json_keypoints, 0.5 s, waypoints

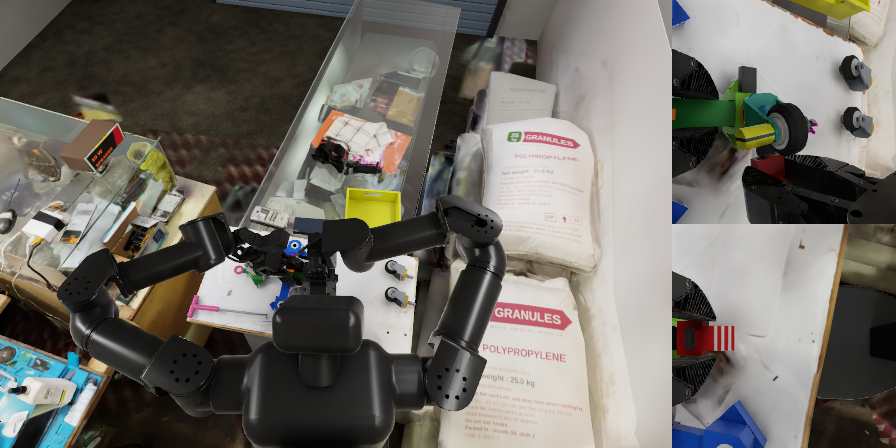R 277 -1 60, 1 -2 -100, 1 100 -2, 31. L 346 51 35, -11 -70 -71, -99 16 0, 24. Camera -159 -7 1091, 55 -3 -84, -2 -100 3
{"right": {"points": [275.3, 1.8, 180.2, 276.8, -26.0, 60.8, 277.4, 24.5, 59.7]}, "left": {"points": [359.3, 135.2, 119.6, 324.3, 54.8, 34.7, 367.7, 47.9, 34.7]}}

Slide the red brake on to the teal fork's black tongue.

{"right": {"points": [281.2, 1.0, 180.7, 282.9, -11.5, 60.9, 283.2, 8.5, 60.5]}, "left": {"points": [359.5, 135.2, 119.7, 336.4, 53.0, 34.7, 356.2, 49.9, 34.7]}}
